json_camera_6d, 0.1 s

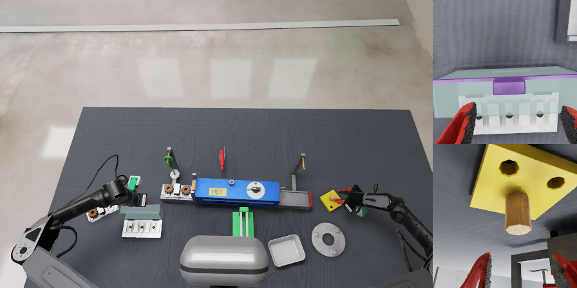R 514 220 1213, -42 7 90, -63 69 -35, 42. L -315 236 1148, 6 32 95, 99 6 -8, 57. Camera 1261, -2 -48 -88
{"right": {"position": [0.514, 0.220, 1.213], "rotation": [0.649, 0.720, 0.246, -0.632, 0.690, -0.352], "gripper": 0.042}, "left": {"position": [-0.315, 0.236, 1.148], "rotation": [0.082, -0.945, 0.316, 0.995, 0.059, -0.081], "gripper": 0.057}}

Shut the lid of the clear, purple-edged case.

{"right": {"position": [0.514, 0.220, 1.213], "rotation": [0.649, 0.720, 0.246, -0.632, 0.690, -0.352], "gripper": 0.042}, "left": {"position": [-0.315, 0.235, 1.147], "rotation": [0.068, -0.943, 0.325, 0.996, 0.049, -0.068], "gripper": 0.058}}
